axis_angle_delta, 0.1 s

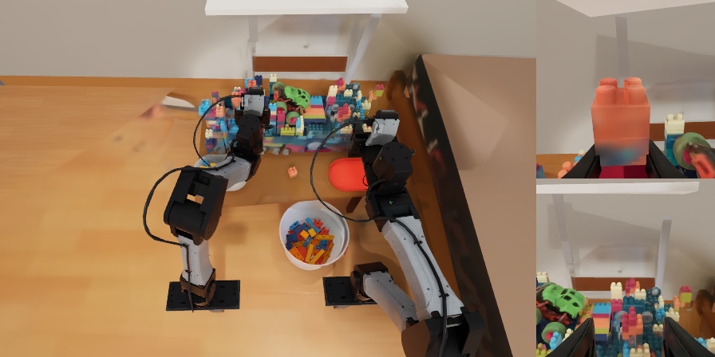R 349 -212 365, 100 0 -1, 0 -100 0, 42. L 528 74 288, 99 0 12, 1 -100 -4, 24. Camera -131 46 927, 50 -2 -87, -3 -100 0

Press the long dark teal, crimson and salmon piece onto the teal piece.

right position: 0.0 0.0 0.0; rotation: -0.96 0.22 -0.17 0.1; gripper: 4.3
left position: 0.2 -0.1 -0.8; rotation: -0.30 0.95 -0.12 4.3; gripper: 0.0
